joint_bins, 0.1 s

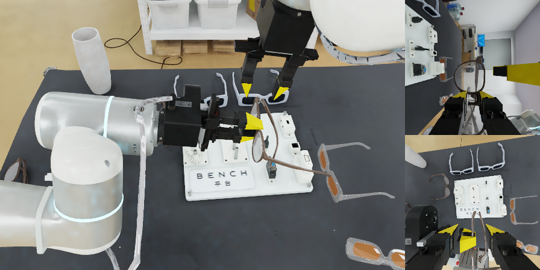R joints 56 -36 -21 103 -18 23 48, 560 -75 283, 2 14 -99, 0 -99 -14, 46. L joints 36 -58 -43 131 -15 85 23, 515 -64 228, 1 -99 -14, -1 -14 99, 19. Camera 110 35 685, 65 -1 -76, -1 -100 0

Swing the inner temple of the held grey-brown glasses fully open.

130 126 128 133 126 135 132 141 128 128 128 128 128 128 128 0
